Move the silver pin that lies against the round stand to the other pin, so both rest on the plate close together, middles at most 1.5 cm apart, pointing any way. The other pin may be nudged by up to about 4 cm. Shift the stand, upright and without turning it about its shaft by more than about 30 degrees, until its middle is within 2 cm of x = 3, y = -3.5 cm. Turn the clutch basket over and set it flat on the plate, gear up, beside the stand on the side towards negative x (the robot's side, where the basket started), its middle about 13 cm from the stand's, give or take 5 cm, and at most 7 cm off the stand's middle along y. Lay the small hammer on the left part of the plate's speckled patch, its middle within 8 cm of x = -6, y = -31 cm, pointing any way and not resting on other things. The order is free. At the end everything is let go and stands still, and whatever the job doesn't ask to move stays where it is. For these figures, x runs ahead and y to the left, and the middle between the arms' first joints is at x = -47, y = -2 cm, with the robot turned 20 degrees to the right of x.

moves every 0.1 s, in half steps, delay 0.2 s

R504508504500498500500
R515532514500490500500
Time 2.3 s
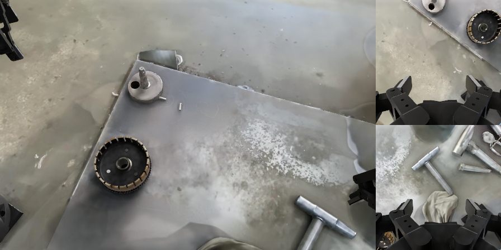C564 R566624266498600499528500404085 L422622350501600500531500405085

R527566524500480500500
R538602533500470500500
R539628537500462500500
R535648536500456500500
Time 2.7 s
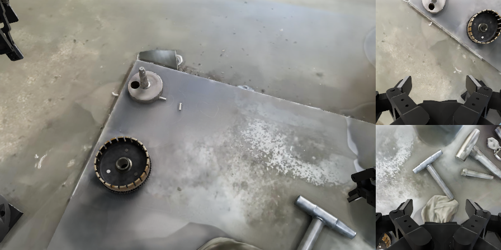C564 R570630269499600499535500406085 L422622350501600500531500405085

R524660530500452500500
R510662520500452500500
R497654511500454500500
R487638504500458500500
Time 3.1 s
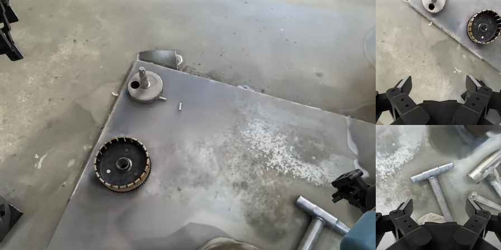C564 R576659276500600500562500422085 L422622350501600500531500405085

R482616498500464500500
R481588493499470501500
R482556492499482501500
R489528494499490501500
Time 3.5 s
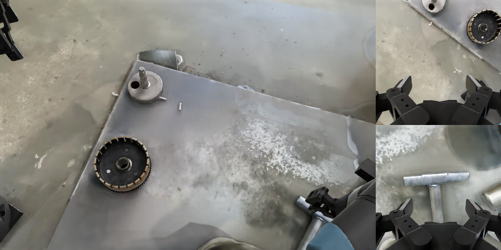C564 R575681277501600501579500438085 L422622350501600500531500405085

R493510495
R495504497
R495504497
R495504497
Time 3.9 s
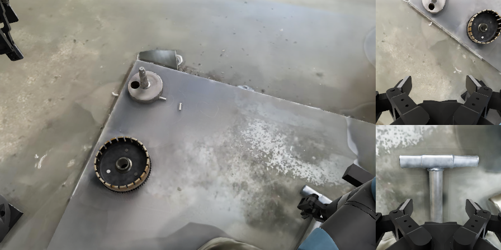C564 R574683276500600500581500441085 L422622350501600500531500405085

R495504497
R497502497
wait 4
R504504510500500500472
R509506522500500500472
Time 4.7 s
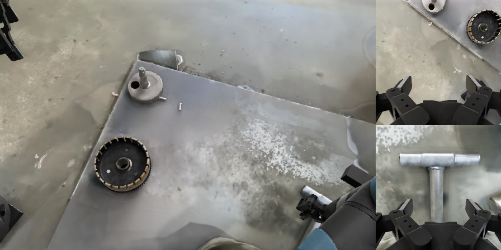C564 R573684276500600500581500442085 L422622350501600500531500405085

R513508526500500500474
R513510523500500500476
R510516520500500500487
R508514515501500499489
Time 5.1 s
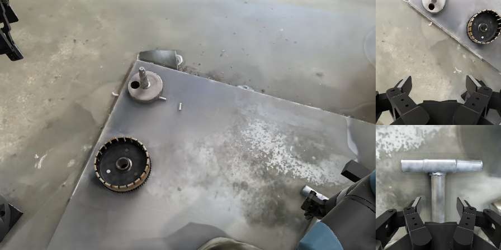C564 R575685279500600500581500442055 L422622350501600500531500405085

R505510509
R503506503
R503506503
R501506501
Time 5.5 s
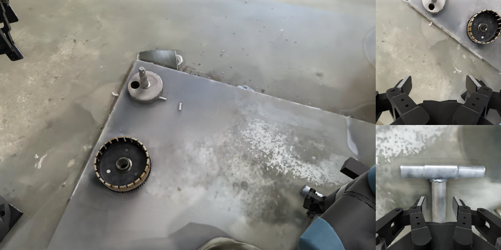C564 R575688281500600500581500442044 L422622350501600500531500405085

R501506501
R501506501
R501506501
R501506501
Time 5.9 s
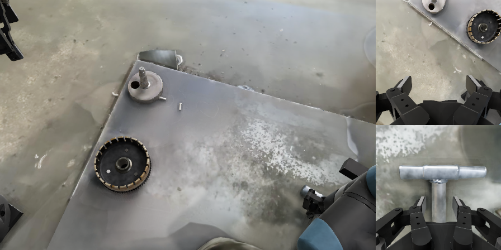C564 R575689281500600500581500442044 L422622350501600500531500405085

R501508501
R501508501
R501508501
R500506500
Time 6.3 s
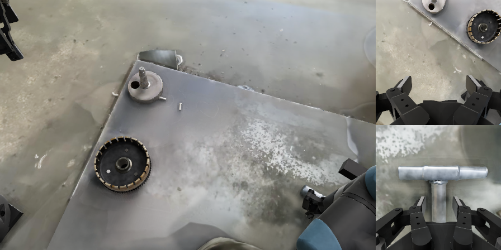C564 R575690281500600500581500442044 L422622350501600500531500405085

R500506500
R500506500
R501508501
R501508501
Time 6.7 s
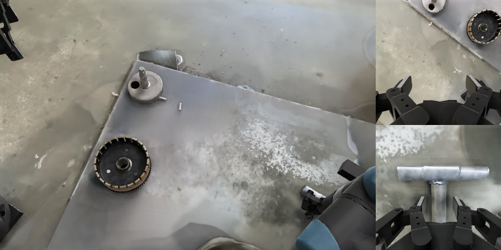C564 R575691281500600500581500442044 L422622350501600500531500405085

R501510501
R500510500
R500510500
R500506500
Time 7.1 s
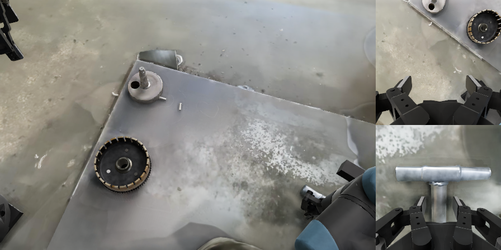C564 R575692281500600500581500442044 L422622350501600500531500405085

hold
R501500501500500500494
R501498501500500500494
R501496501500500500460
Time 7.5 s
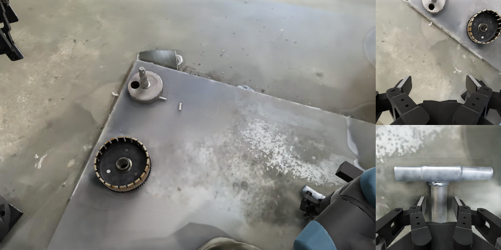C564 R575693281500600500581500442043 L422622350501600500531500405085

R501494501500500500462
R501494501500500500464
R501494501500500500476
R503492503500500500476
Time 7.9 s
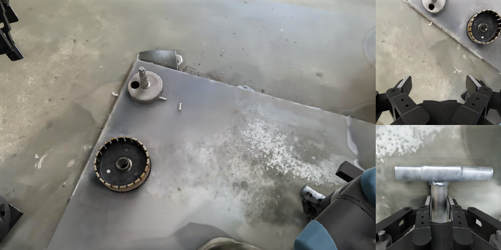C564 R575693281500600500581500442024 L422622350501600500531500405085

R503490503501500499476
R504480504
R504470504
R504470504
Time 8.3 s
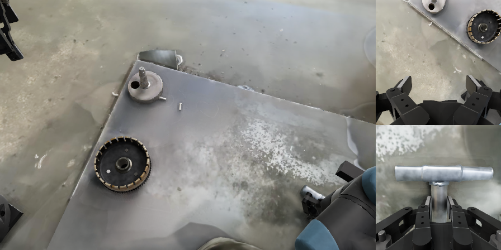C564 R575692281499600499581500442024 L422622350501600500531500405085

R505470503
R505468503
R504470504
R504480504
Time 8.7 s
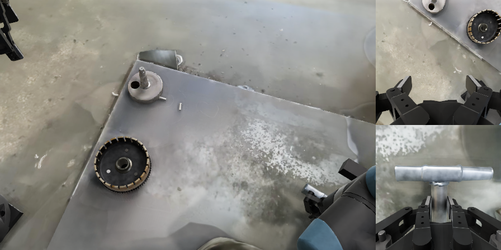C564 R575688280499600500581500442024 L422622350501600500531500405085

R504492504
R504494504
R504494504
R504494504
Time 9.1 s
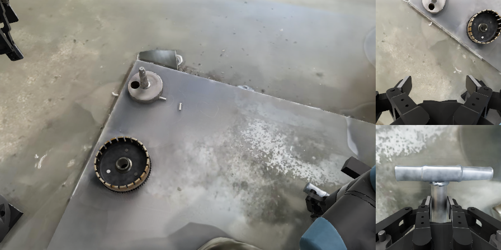C564 R575686281500600500581500442024 L422622350501600500531500405085

R503496503
R501496501
hold
hold
hold
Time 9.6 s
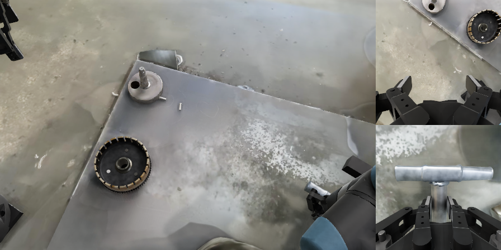C564 R575685281500600500581500442024 L422622350501600500531500405085

hold
R499500511
R491498541500504500490
R477496582499510501490
R457496620499518501490
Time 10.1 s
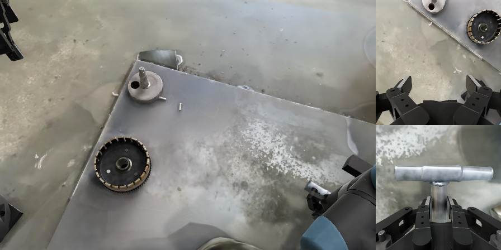C564 R575685283500600500581500441024 L422622350501600500531500405085

R437498645499520501490
R415504654500522500490
R400508652500520500490
R394512633500520500490
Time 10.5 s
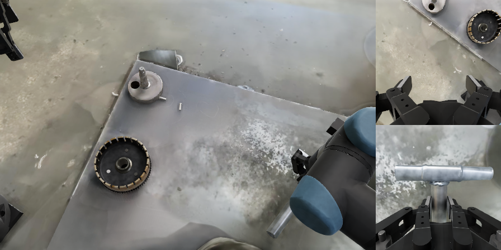C564 R565684307500600500574500433024 L422622350501600500531500405085

R405512607499516501490
R434510564499510501490
R469506528
R491504505
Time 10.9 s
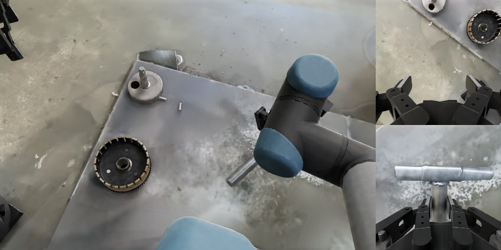C564 R550685327500600501567500426024 L422622350501600500531500405085

R499504499
R499504499
R499504499
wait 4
R501514499
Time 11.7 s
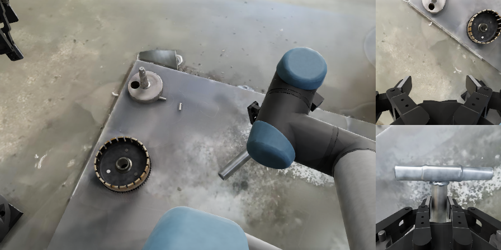C564 R548686329500600500566500425024 L422622350501600500531500405085

R501524499
R500526500
R500524500
R499522499
R500518497
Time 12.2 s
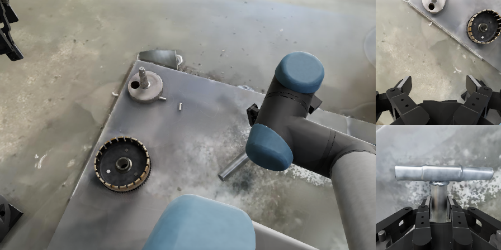C564 R548689329500600500566500425024 L422622350501600500531500405085

R500510497
R501506499
R501506499
R501504499
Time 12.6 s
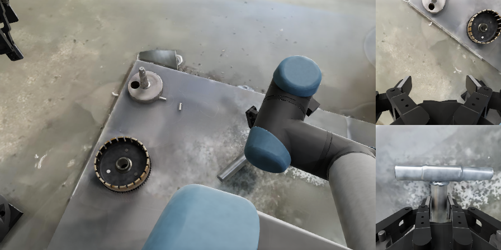C564 R548692329500600500566500425024 L422622350501600500531500405085

hold
hold
R500502497500500500514
R501500499500500500514
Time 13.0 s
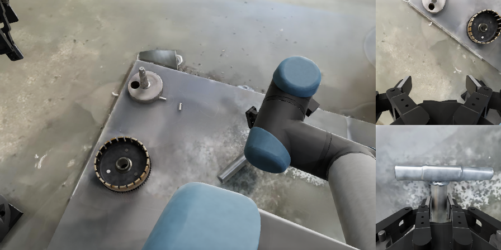C564 R548692329500600500566500425024 L422622350501600500531500405085

R500500500500500500514
R500500500500500500508
hold
hold
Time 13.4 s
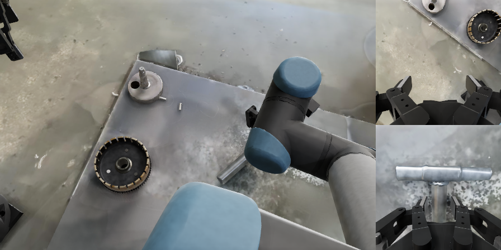C564 R548692329500600500566500425038 L422622350501600500531500405085

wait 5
R500488500
R500476500
R500466500
R500466500
R501464501
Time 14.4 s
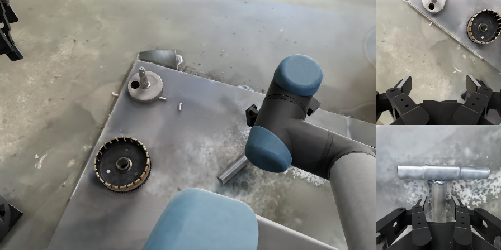C564 R548689328499600500566500425038 L422622350501600500531500405085

R501464501
R503476503
R501488501
R503496503
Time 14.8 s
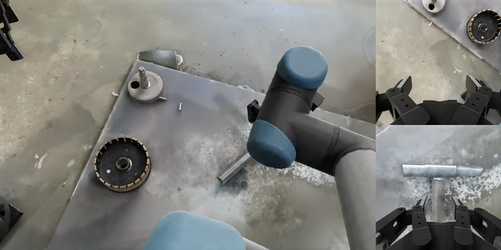C564 R547684328499600500566500425038 L422622350501600500531500405085

R501496501
R501498501
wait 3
R498500504
R491500511500506500500
R481500520500512500500
R470500530499520499500
R460502539499524499500
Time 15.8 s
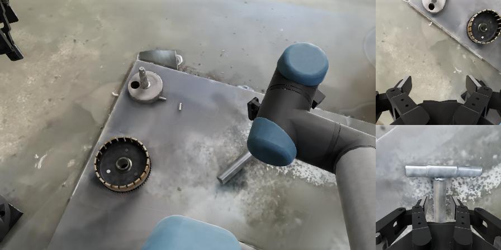C564 R546683330500600500564500423038 L422622350501600500531500405085

R448504547500530500500
R438506551500534500500
R428506554499536501500
R422508557499538501500
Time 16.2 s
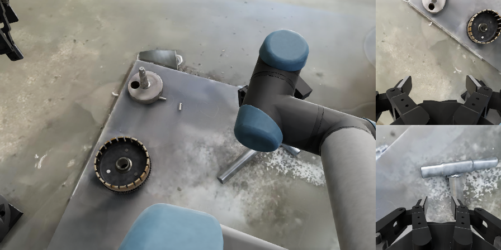C564 R538683338500600501549500413038 L422622350501600500531500405085

R415508558499540501500
R408510556500544500500
R402510553500544500500
R401512549500542500500
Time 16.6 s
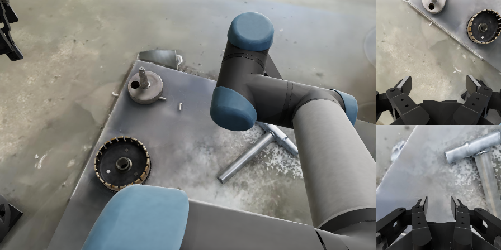C564 R524684348500600500526500404038 L422622350501600500531500405085

R403510544499540501500
R404512540499538501500
R409512533499536501500
R414512527500534500500
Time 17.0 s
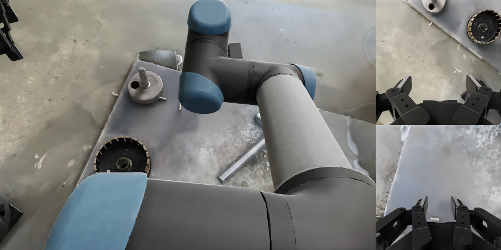C564 R507685357500600500501500400038 L422622350501600500531500405085

R424510520499530499500
R437510516499524499500
R453510513497516500500
R470508505499510501500
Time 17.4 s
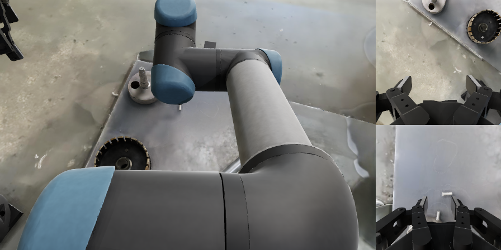C564 R493686361500600500482500402038 L422622350501600500531500405085

R484506501
R493506498
R496504498
R497504500
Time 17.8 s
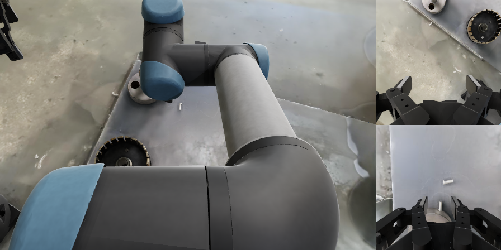C564 R490686362500600500477500403038 L422622350501600500531500405085

R497504500
R497504500
R499504499
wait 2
R493504498500506500490
R487506498500512500490
R487514498500514500486
R492520497500510500495
